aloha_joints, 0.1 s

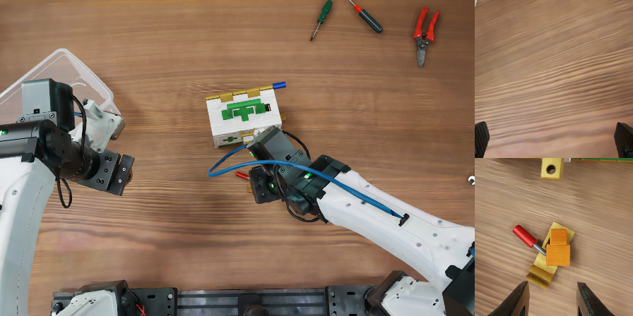R joints 42 89 49 -28 1 27, 248 -33 64, 28 23 -93, 27 -95 -15, 32. L joints 6 77 61 -66 4 25, 249 268 148, 16 -5 -99, -31 -95 0, 86. Camera 62 27 786, 31 0 -95, -2 -100 0
[0.101, 1.345, 1.069, -1.146, 0.065, 0.433, 0.92, 0.741, 1.562, 0.853, -0.493, 0.014, 0.468, 0.34]

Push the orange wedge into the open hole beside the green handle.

[0.101, 1.345, 1.070, -1.147, 0.066, 0.433, 0.92, 0.741, 1.562, 0.853, -0.493, 0.014, 0.468, 0.35]
